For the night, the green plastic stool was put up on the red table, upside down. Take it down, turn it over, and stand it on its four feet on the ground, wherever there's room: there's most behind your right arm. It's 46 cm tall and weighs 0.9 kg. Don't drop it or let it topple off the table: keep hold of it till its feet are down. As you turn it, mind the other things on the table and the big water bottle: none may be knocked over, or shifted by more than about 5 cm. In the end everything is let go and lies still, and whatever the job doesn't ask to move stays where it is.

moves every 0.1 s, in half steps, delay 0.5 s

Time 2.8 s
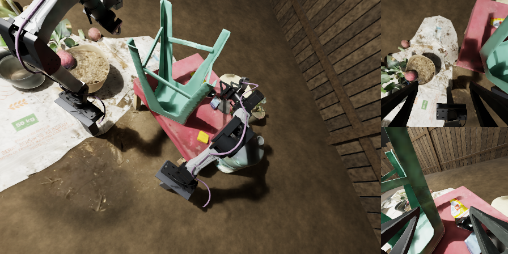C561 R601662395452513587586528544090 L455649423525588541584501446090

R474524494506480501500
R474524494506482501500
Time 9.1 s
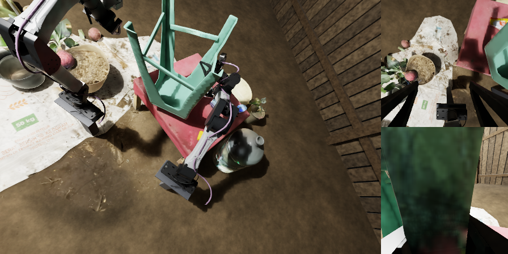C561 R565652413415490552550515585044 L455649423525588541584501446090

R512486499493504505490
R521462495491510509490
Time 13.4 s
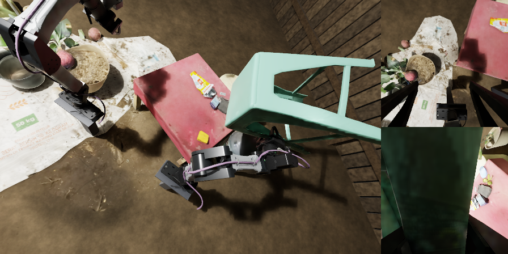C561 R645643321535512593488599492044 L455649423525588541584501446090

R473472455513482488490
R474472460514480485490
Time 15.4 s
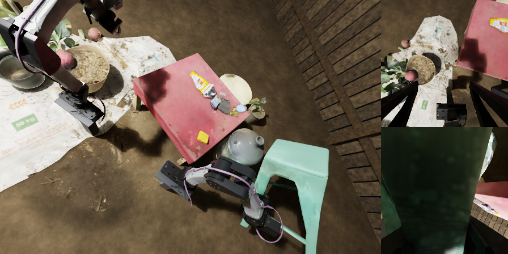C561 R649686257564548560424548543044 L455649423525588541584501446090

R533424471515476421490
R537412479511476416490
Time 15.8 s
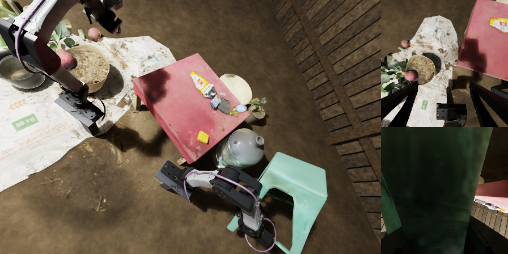C561 R646696250562553558422533552044 L455649423525588541584501446090

R538436470518486418490
R543424477514486414490
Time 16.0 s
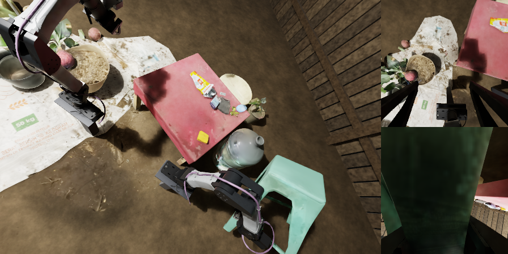C561 R645700247560554559421529554044 L455649423525588541584501446090

R541430475517490414490
R543434474518492416490
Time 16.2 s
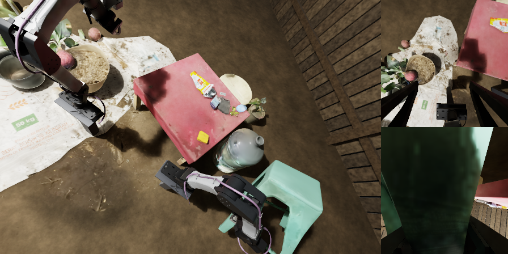C561 R643704244559555559421522558044 L455649423525588541584501446090

R546446467518494416490
R549430472516496412490
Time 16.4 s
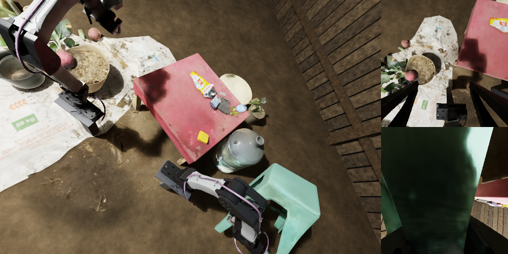C561 R642708242558555560422517560044 L455649423525588541584501446090

R546436472517502414490
R545440470518504416490
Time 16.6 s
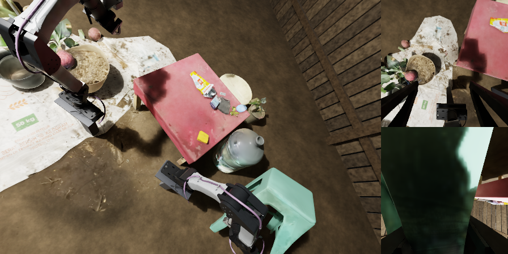C561 R639713240557555561423510563044 L455649423525588541584501446090

R546454465521508416490
R541468461525514418490
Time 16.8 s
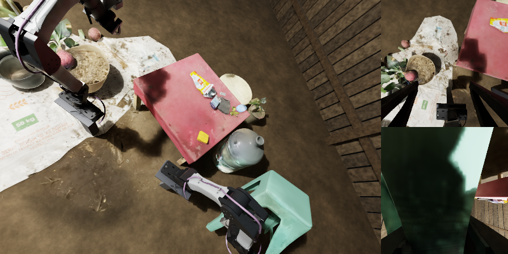C561 R638718238555555563423505563044 L455649423525588541584501446090

R538472463526520420490
R539468462525522421490
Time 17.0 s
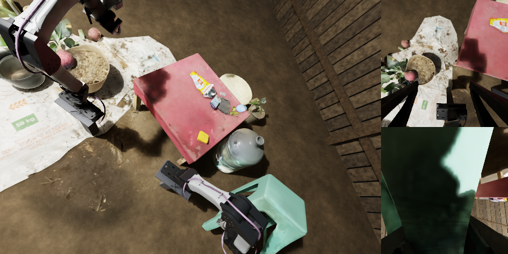C561 R636722237554554564424499565044 L455649423525588541584501446090

R545468460523526419490
R547472456521530419490
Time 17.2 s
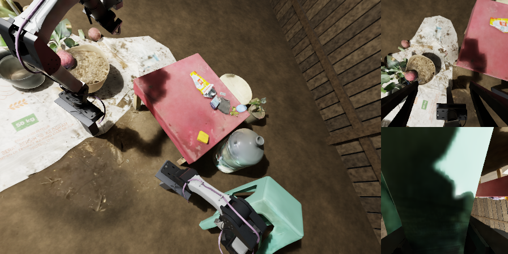C561 R635726235554553566425494566044 L455649423525588541584501446090

R541490461519532423490
R541482471516530430490
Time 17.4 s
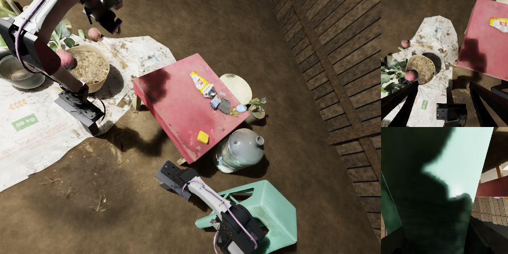C561 R632733233553551568428485567044 L455649423525588541584501446090

R531496475515530438490
R525510477517530448490
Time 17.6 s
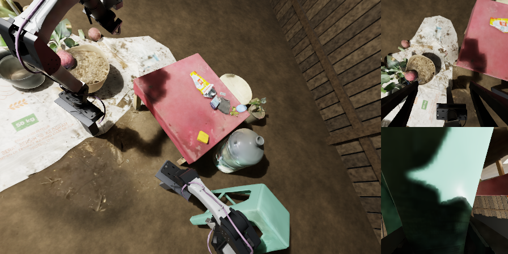C561 R630737232555547570431478569044 L455649423525588541584501446090

R521516475516530454490
R518532480517530458490
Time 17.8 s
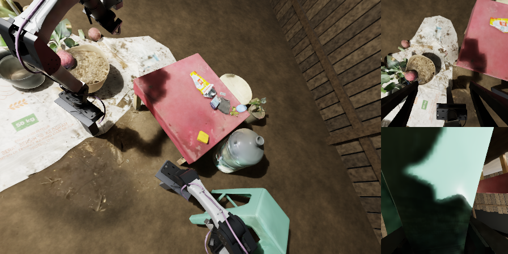C561 R630740229560540569432479570044 L455649423525588541584501446090

R513536483515528462490
R515518487513526466490
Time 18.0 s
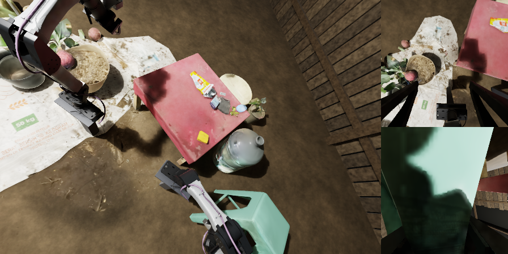C561 R630743228564535568434480572044 L455649423525588541584501446090

R520512490512524469490
R521514492509520474490
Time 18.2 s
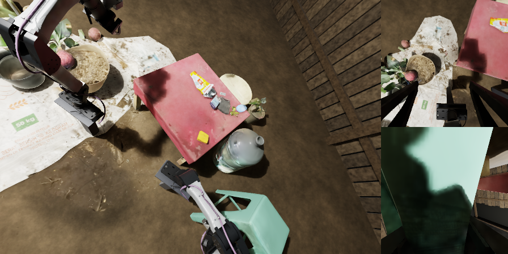C561 R630747226567530568435481573044 L455649423525588541584501446090

R521516492508520477490
R518520494507518478490
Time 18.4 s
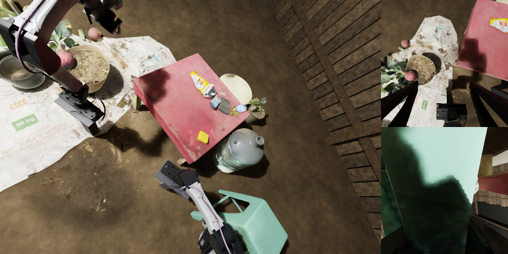C561 R630753225570527567436481574044 L455649423525588541584501446090

R515522497506516481490
R513524498504514482490
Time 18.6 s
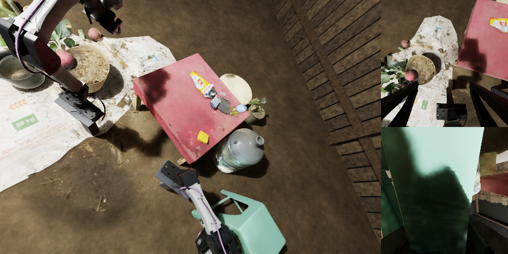C561 R630755225572523565437482576044 L455649423525588541584501446090

R511520502504512485490
R506522505502510486490
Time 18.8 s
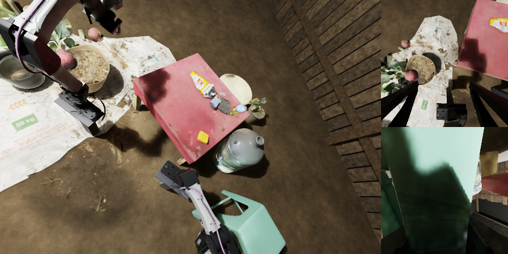C561 R631757224574521564438482577044 L455649423525588541584501446090

R505526507502510486490
R505530507502510486490
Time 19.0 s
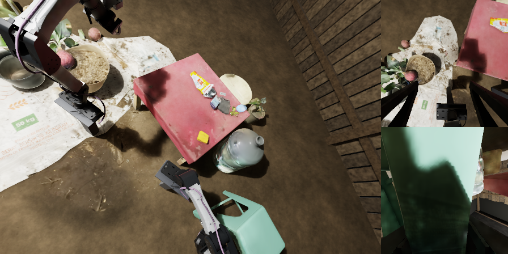C561 R632758223575519563439483578044 L455649423525588541584501446090

R503532508502508489490
R503532510502508489490
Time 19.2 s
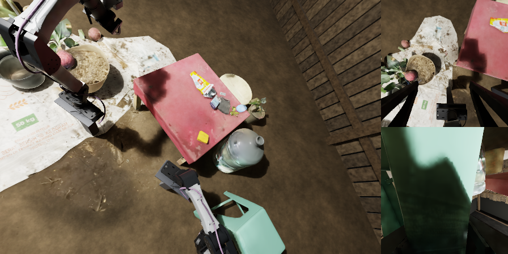C561 R633759222576518562440483578044 L455649423525588541584501446090

R499530513500506490490
R498530514500506490490
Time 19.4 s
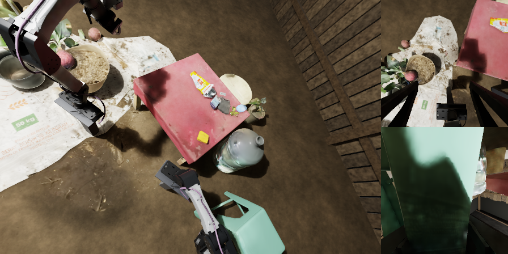C561 R633759222576518562440483578044 L455649423525588541584501446090

R496530515500506490490
R496530515500506490490
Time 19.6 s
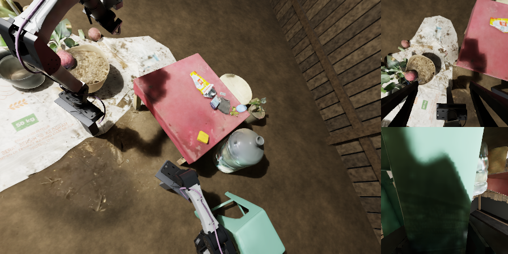C561 R634760221577517561441484579044 L455649423525588541584501446090

R496530515500506490490
R496530515500506490490
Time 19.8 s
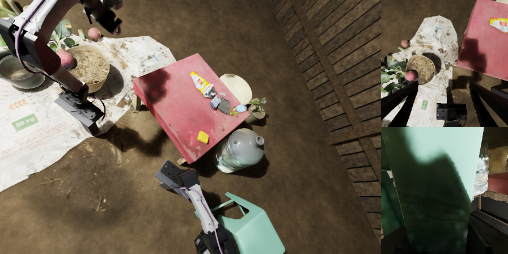C561 R634760221577517561441484579044 L455649423525588541584501446090

R497530517500506490490
R496530518500506490490
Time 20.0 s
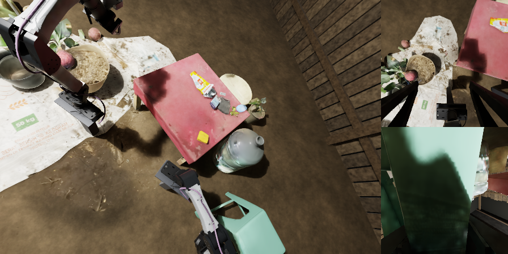C561 R634760221577517561441483579044 L455649423525588541584501446090

R494530516500506490490
R494530516500506490490
R496530518500506490490
R496530518500506490490
R496530518500506490490
R499516508501504494490
R500500500500500500490
R500500500500500500540
R501500502500500500540
R501498502500502497540
R509486499498508484508
R514478495498510477500
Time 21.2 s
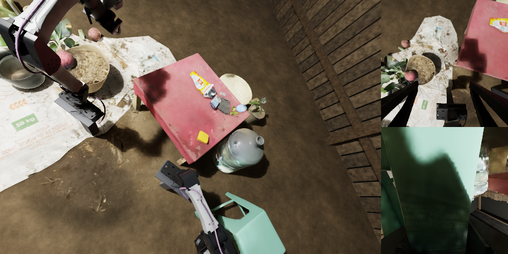C561 R634760221577517561441484579044 L455649423525588541584501446090

R517472493497512472500
R517472493497512472500
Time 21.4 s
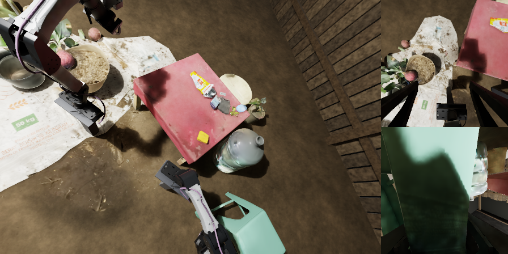C561 R633762221573522564439478576081 L455649423525588541584501446090

R517474493499512474500
R498472477498520477500
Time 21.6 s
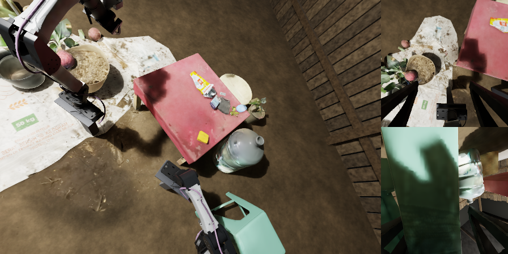C561 R632764222571525566439475575088 L455649423525588541584501446090

R477470460498526480500
R454470447498532484500
